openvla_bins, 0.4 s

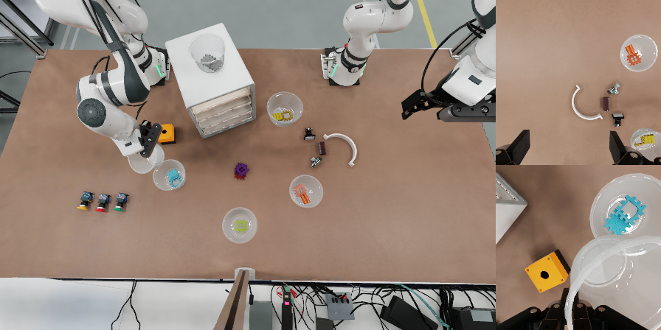R -395 -97 921, -2 10 100, -37 93 -10, 8. L 469 -131 627, 5 31 95, -100 -1 5, 89. Camera 1050, -2 -31 -95

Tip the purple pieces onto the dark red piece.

96 126 153 110 110 140 20 128 128 128 128 128 128 255
